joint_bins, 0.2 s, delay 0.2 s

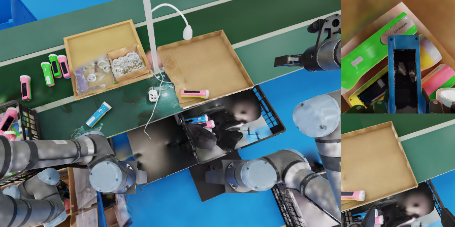R joints -73 -52 -111 -78 81 16, 368 -375 442, 49 -1 -87, -2 -100 -1, 88. L joints 32 -112 -146 -17 97 -130, -84 628 -84, -6 -13 -99, -95 32 1, 42. Camera -7 39 954, 35 1 -94, -1 -100 -1

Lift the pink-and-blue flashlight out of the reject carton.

128 128 128 128 128 128 255 128 138 128 118 128 128 4
